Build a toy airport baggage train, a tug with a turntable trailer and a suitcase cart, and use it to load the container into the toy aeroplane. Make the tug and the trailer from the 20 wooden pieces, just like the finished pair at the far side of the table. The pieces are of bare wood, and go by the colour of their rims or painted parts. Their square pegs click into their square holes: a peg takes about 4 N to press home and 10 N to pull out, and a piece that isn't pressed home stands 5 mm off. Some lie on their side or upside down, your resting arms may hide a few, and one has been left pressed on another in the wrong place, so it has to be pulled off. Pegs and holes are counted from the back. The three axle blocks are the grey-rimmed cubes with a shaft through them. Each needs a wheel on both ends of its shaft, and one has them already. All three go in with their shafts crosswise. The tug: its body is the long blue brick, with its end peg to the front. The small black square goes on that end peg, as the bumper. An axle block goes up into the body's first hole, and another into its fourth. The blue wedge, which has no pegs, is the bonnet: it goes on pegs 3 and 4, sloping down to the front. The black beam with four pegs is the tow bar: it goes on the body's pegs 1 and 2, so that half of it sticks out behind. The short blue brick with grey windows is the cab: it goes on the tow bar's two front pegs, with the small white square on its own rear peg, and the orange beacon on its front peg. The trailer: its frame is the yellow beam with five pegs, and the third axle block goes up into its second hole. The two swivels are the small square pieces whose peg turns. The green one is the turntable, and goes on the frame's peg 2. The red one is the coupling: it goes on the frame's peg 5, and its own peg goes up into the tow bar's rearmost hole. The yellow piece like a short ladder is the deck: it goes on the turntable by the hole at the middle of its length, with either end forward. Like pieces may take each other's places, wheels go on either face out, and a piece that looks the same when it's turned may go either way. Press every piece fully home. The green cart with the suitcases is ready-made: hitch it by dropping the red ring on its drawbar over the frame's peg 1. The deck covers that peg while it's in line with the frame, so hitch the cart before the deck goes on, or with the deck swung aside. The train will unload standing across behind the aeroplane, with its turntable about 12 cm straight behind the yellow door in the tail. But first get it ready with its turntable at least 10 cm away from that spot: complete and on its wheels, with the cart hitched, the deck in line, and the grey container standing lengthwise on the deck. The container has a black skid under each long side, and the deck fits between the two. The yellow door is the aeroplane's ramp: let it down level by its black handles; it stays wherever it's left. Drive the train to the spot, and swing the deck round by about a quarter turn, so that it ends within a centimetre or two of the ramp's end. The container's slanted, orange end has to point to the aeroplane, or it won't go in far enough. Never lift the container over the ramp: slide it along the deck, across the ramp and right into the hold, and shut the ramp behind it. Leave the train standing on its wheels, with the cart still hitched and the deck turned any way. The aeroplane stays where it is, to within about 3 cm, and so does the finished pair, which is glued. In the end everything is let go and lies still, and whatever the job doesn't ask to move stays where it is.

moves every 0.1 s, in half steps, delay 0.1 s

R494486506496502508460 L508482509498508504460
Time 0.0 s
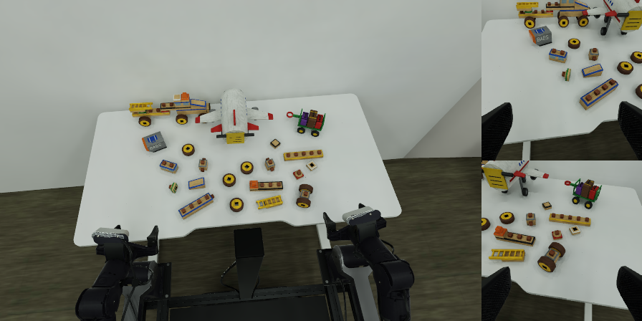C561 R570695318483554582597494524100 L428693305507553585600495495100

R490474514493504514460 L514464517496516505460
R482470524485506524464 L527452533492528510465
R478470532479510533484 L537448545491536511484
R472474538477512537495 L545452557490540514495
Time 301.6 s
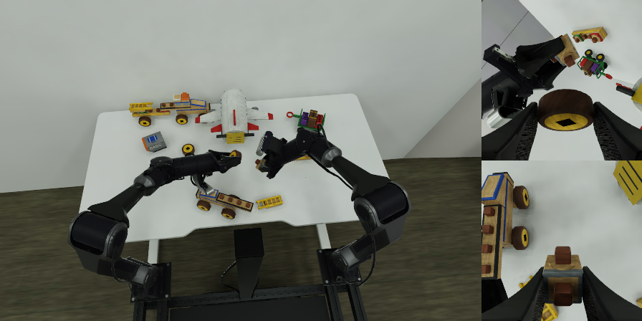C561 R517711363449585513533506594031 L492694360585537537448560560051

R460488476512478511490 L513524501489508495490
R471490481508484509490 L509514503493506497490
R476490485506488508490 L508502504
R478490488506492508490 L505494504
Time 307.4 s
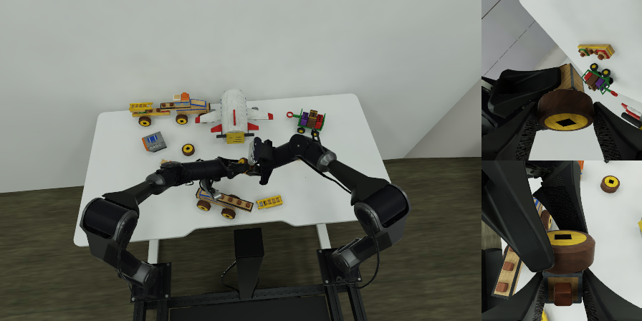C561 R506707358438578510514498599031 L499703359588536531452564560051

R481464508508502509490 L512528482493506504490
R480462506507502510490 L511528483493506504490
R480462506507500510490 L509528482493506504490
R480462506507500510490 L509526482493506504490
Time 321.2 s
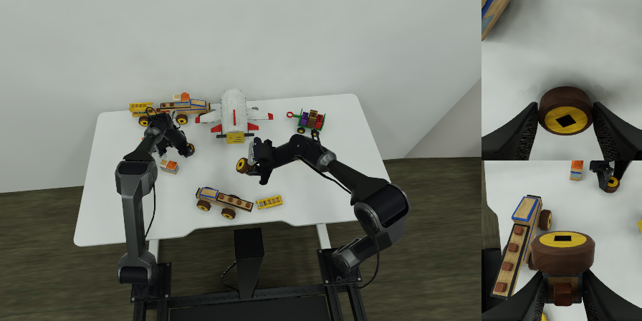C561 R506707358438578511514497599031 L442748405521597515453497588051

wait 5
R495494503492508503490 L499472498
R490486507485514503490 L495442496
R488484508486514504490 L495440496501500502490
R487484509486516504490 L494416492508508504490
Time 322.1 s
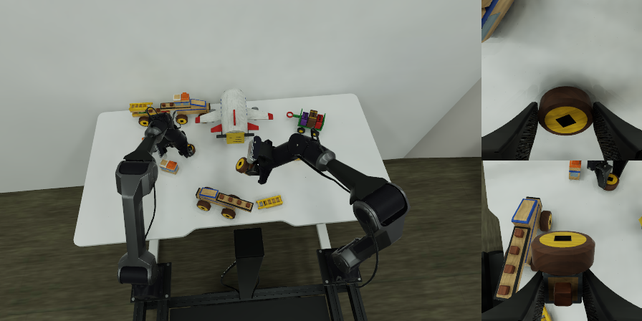C561 R505707358438578510519503598031 L443747404522597513453499588051

R485488510483520504490 L496400486515514509490
R485490510481522503490 L496394479517520511490
R484490513476524504490 L496396469517524515490
R486490514474526505490 L495400463518528517490
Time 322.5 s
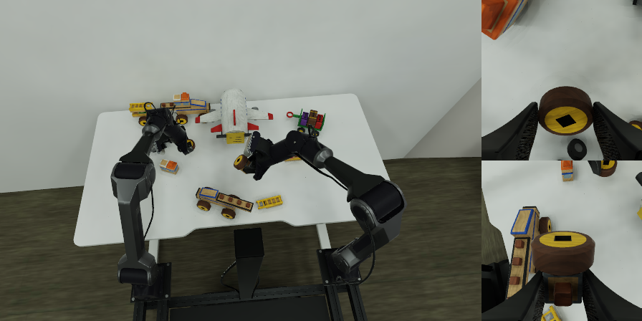C561 R503706360438578509530513595031 L445734402520596518460492591051

R487490513481522503490 L492418467515524516490
R487492513479526504490 L492422462517528518490
R484494515476530504490 L492422455520530520490
R486494512482522502490 L491436468515524516490
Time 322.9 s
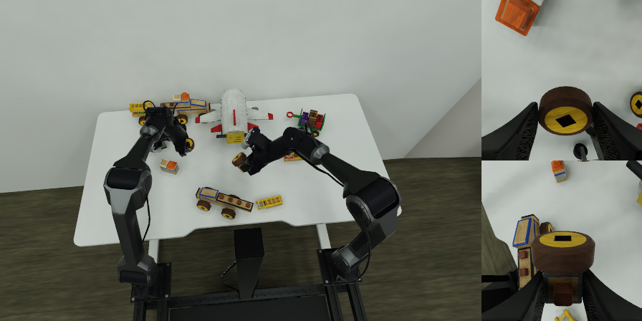C561 R501706361438578506543527586031 L447723395516596521476483596051

R486494512479524502490 L492434469520524516490
R484494513478526503490 L492432462521528517490
R484494515471532503490 L494428451523536521490
R482496517469536504490 L496426450526538521490
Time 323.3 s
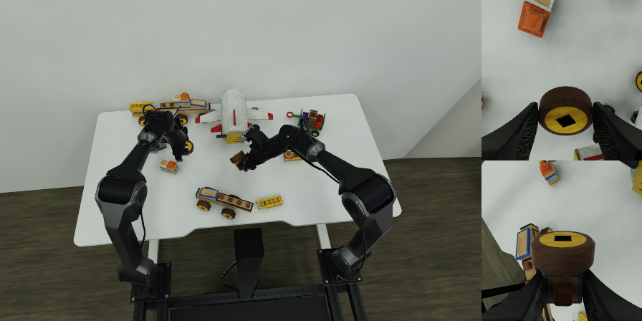C561 R499706363439579505555538574031 L448716387512596526494474596051

R481498515469536501490 L496434450528538520490
R481498515469536501490 L496438450528538520490
R481498515469536501490 L496444450528540520490
R483500514469536501490 L497448452527540518490
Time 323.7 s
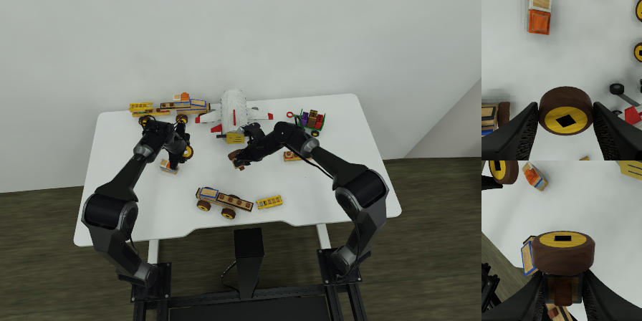C561 R496707365440580503569550552031 L450708377510593535518464591051

R483500514469536501490 L498454453527540518490
R482500512471536500490 L499456455527540518490
R482500509471536500490 L503460457528540517490
R482500509471536500490 L506462458529540515490
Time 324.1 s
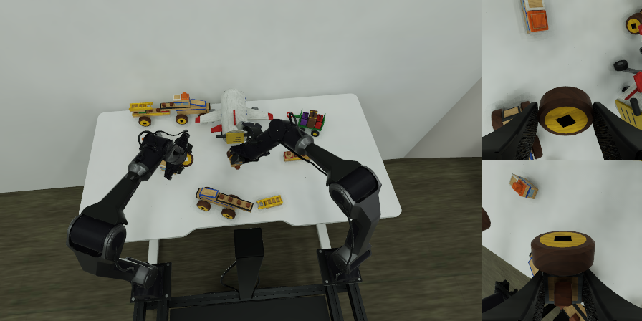C561 R494708367441581501578557526031 L452704367512590542543457580051

R481502508471536500490 L510466460528540513490
R483502507471538500490 L513468462529540512490
R482502498473534499490 L519472463530540509490
R482500491474530498490 L523474466530540509490
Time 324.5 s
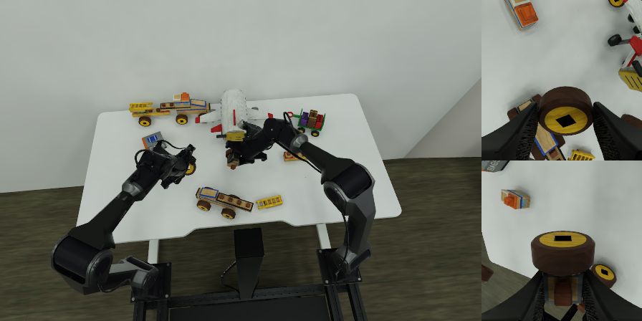C561 R491710368442581499581558498031 L455702358517585549562452562051

R487496492484518498490 L530476468530540506490
R493492497493508500490 L533476471531540503490
R497492502 L541476471532540501490
R496490505 L546474472531540496490
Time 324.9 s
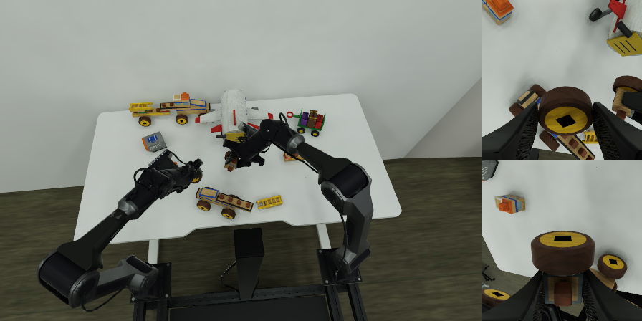C561 R490711367443582497581556484031 L461702351527579554576447539051

R496492505 L554472474532540493490
R496492505 L560472475531540489490
R498494504 L568468476533536485490
R499496503 L575464479533534481490
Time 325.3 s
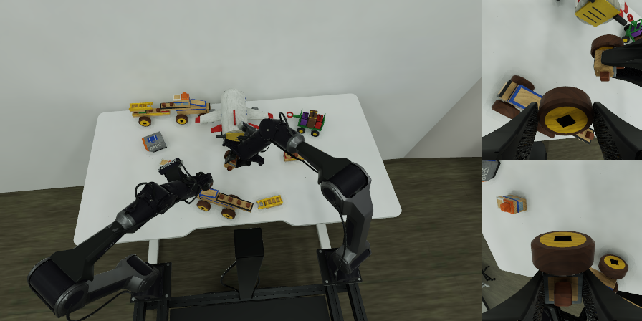C561 R489710367443582497581556484031 L471702345543571556581442512051

L582460482535530477490
L584458485534528475490
L562462492527518480490
L541454511526506481490
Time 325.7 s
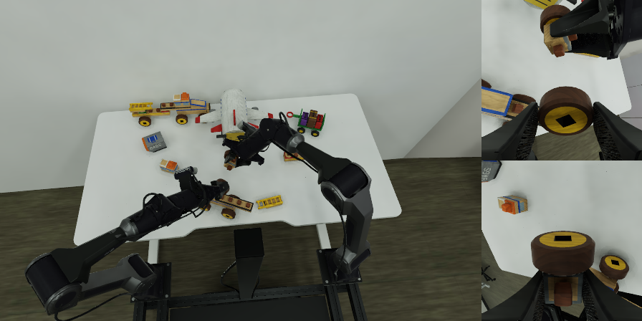C561 R489710367442582497581556484031 L484700340560557556574433488051

L528448525527498480490
L537456519523502477490
L534470516522498486490
L522484512516492495490
